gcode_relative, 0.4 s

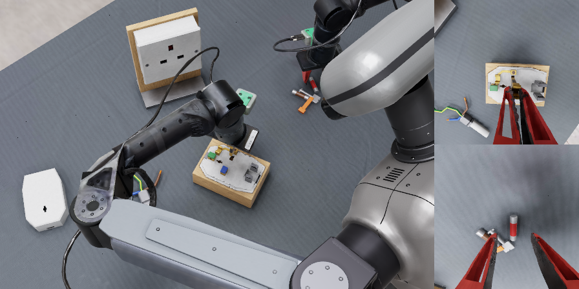R 398 -266 34, 0 0 -100, -46 -89 0, 42. L 365 55 135, 9 -24 -97, -93 -36 0, 10. Camera -28 461 1132, 36 -33 -87, -68 -73 0

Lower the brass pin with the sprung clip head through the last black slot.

T1 G91 G1 X0.0 Y0.0 Z0.0 A0.0 B0.0 C0.0 S41.8
T2 G91 G1 X-1.0 Y1.4 Z-6.3 A-0.2 B0.2 C0.1 S0.0
